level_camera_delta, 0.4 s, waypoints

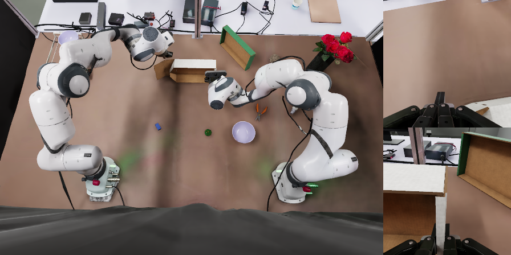R 135 1156 762, 5 49 87, 100 -7 -2, 10. L -181 1074 836, 5 93 37, 98 3 -20, 0. Camera 1219, -1 95 32, 100 1 0

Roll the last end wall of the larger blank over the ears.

R500503497499500500490 L508500464502502496499
